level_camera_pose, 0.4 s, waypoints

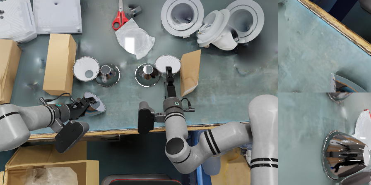R 102 815 281, 0 59 81, 0 -81 59, 59. L -166 818 176, 33 90 30, -67 44 -59, 55. Camera 864, 1 96 27, 100 -1 0
R526704320500559581500419559059 L458704294533590530433544441055

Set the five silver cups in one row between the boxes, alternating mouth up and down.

R527698313497561579501421561064 L458704294533590530433544441051
